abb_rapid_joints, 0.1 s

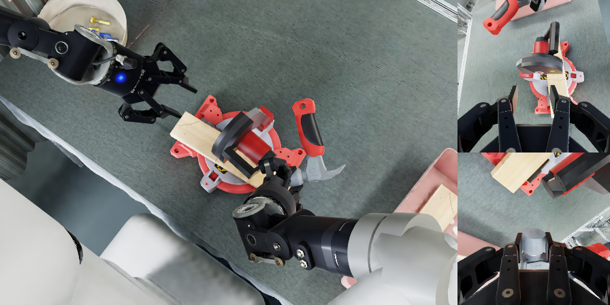R joints -108 -23 142 -128 65 -4 62, 383 -152 221, 66 -1 -75, 50 75 43, 31. L joints -86 52 -99 -119 -39 -15 -31, 378 79 284, 32 -61 -72, -90 5 -44, 49. Camera 138 -179 1102, 24 16 -96, 56 -83 0
T_ROB_R: MoveAbsJ [-108.1,-22.9,142.2,-127.8,64.7,-4.1,62.4], vmax, fine, tool0;
T_ROB_R: g_MoveTo 31.4;
T_ROB_L: MoveAbsJ [-85.8,52.1,-99.0,-119.0,-38.5,-15.5,-30.7], vmax, fine, tool0;
T_ROB_L: g_MoveTo 48.9;

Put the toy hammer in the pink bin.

T_ROB_R: MoveAbsJ [-107.3,-28.7,145.1,-127.8,66.2,-2.9,59.4], vmax, fine, tool0;
T_ROB_R: g_MoveTo 0.0;
T_ROB_L: MoveAbsJ [-82.5,56.0,-99.7,-121.6,-37.6,-12.1,-29.0], vmax, fine, tool0;
T_ROB_L: g_MoveTo 50.3;
